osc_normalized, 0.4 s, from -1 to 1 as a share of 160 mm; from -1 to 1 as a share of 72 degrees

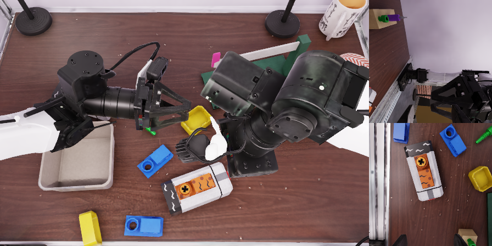R 171 -84 229, 3 20 -98, 99 13 5, 50. L 262 1 230, -7 -99 -9, -3 -9 100, 40. Camera 3 0 723, 43 0 -90, 0 -100 0

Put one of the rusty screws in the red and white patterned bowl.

[-0.104, 0.269, -0.505, -0.002, 0.005, 0.091, -0.07, 0.000, 0.000, 0.000, 0.000, 0.000, 0.000, 0.14]
